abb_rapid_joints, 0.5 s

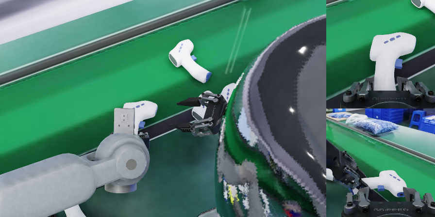R joints 12 21 -91 118 64 7 3, 431 -80 140, 54 72 -44, 80 -60 0, 61. L joints 8 -49 65 -116 -105 16 -64, 458 27 57, 58 -19 -79, -34 -94 -2, 41. Camera -45 121 971, 51 -18 -84, -33 -94 0
T_ROB_R: MoveAbsJ [11.9,21.4,-91.1,117.8,64.0,6.8,3.3], vmax, fine, tool0;
T_ROB_R: g_MoveTo 60.8;
T_ROB_L: MoveAbsJ [7.9,-48.6,64.6,-116.2,-105.0,15.8,-64.0], vmax, fine, tool0;
T_ROB_L: g_MoveTo 40.7;

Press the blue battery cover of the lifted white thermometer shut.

T_ROB_R: MoveAbsJ [13.1,17.6,-91.3,119.1,63.4,6.4,0.8], vmax, fine, tool0;
T_ROB_R: g_MoveTo 61.9;
T_ROB_L: MoveAbsJ [11.5,-44.2,66.2,-123.7,-99.2,18.8,-61.8], vmax, fine, tool0;
T_ROB_L: g_MoveTo 0.0;
